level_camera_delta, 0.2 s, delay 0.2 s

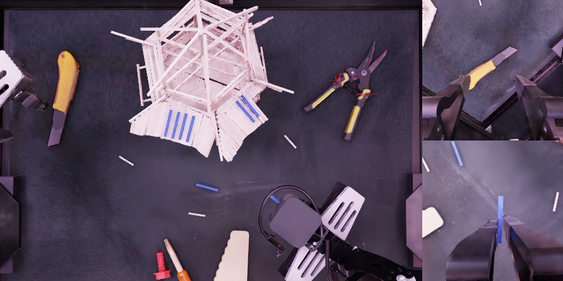R 108 561 -93, -42 85 30, 55 -2 84, 2. L -281 503 40, 2 100 -1, -76 1 -65, 56. Camera 698, -1 100 2, 100 1 0

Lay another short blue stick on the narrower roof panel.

R457435592506519512498 L500500500500500500501
